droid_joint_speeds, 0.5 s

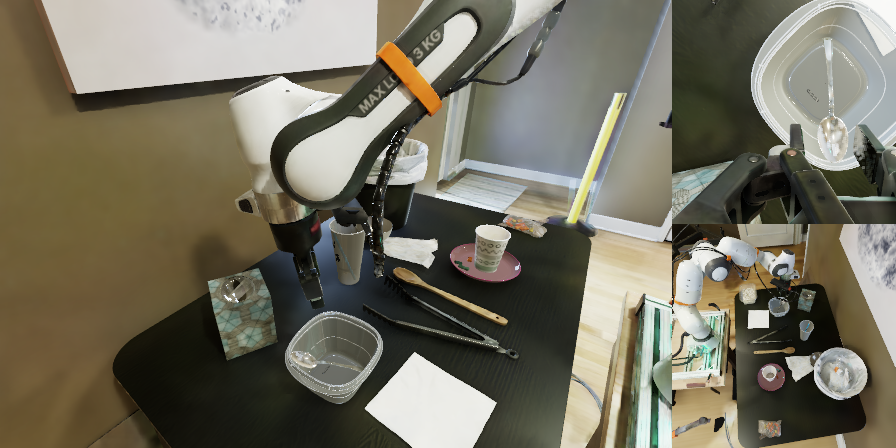R joints 31 29 -2 -104 -4 124 -22, 539 286 191, -9 -13 -99, -80 60 0, 39. Camera 208 586 566, 60 -65 -47, -75 -67 -3

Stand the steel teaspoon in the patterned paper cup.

[0.07, 0.12, 0.01, 0.14, -0.02, -0.13, 0.08, 0.56]
